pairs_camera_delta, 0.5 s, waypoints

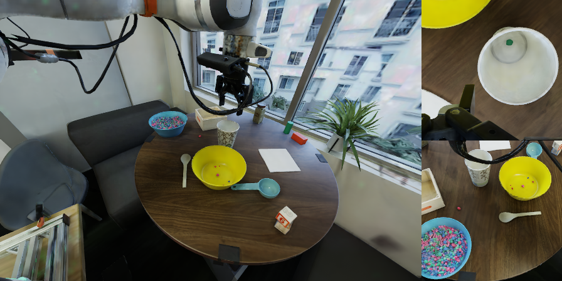R 68 -108 507, -4 80 60, -60 -50 63, 88. Camera 397, 4 -79 -61

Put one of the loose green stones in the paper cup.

done
